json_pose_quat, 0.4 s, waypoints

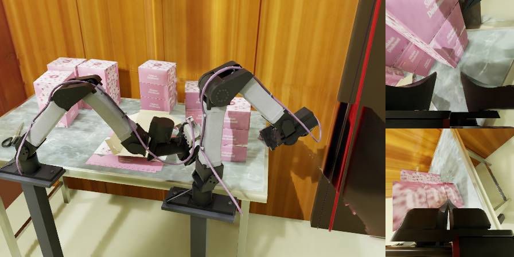R 291 -459 106, 84 31 -44, -23 -54 -81, 0. L 198 -245 82, 72 -66 -20, -66 -57 -49, 64. Camera -822 -501 760, 84 23 -50, 26 -97 0
{"right": {"position": [0.291, -0.459, 0.106], "rotation": [0.357, -0.786, 0.323, -0.389], "gripper": 0.000}, "left": {"position": [0.198, -0.245, 0.082], "rotation": [0.071, 0.625, -0.457, 0.628], "gripper": 0.064}}

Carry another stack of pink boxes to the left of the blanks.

{"right": {"position": [0.296, -0.455, 0.092], "rotation": [0.359, -0.797, 0.318, -0.368]}, "left": {"position": [0.214, -0.253, 0.073], "rotation": [0.077, 0.622, -0.467, 0.624]}}
